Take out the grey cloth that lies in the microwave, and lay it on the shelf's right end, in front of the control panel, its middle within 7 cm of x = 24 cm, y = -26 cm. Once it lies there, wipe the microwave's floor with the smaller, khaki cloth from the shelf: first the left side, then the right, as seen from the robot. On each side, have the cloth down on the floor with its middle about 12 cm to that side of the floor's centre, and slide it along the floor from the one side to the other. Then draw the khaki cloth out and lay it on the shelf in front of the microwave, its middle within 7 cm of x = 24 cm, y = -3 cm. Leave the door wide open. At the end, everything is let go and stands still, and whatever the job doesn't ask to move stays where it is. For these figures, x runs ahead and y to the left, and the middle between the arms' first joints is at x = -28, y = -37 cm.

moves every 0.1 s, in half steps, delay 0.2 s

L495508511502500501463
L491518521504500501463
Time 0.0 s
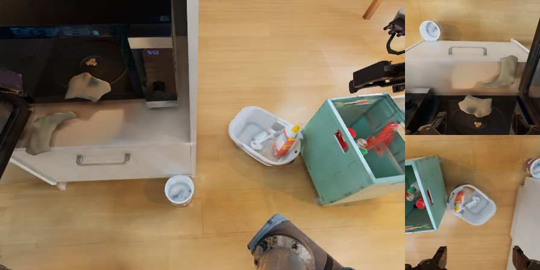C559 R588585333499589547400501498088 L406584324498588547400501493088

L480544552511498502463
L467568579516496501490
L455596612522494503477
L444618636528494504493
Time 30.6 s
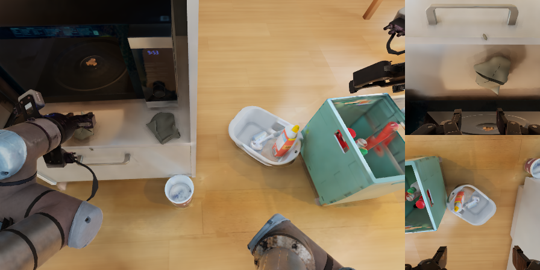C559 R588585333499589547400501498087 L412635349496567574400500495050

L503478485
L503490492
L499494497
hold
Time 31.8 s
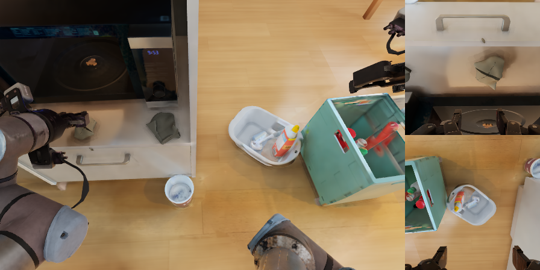C559 R588585333499589547400501498087 L413630345496569572400500495050

hold
hold
hold
hold
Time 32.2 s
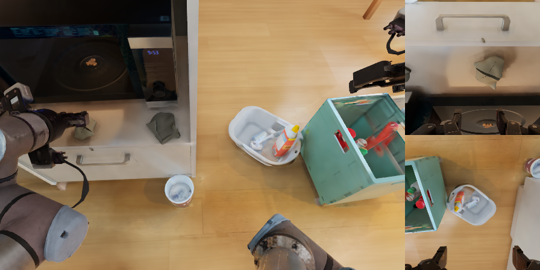C559 R588585333499589547400501498087 L412630345496569572400500495050

hold
hold
hold
hold
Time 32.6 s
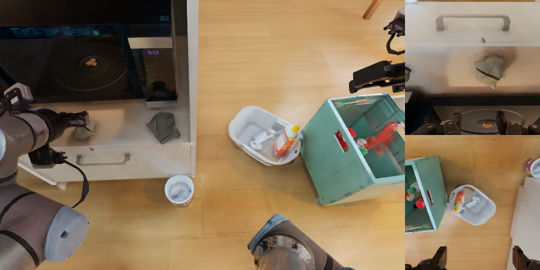C559 R588585333499589547400501498087 L412630345496569572400500495050

done
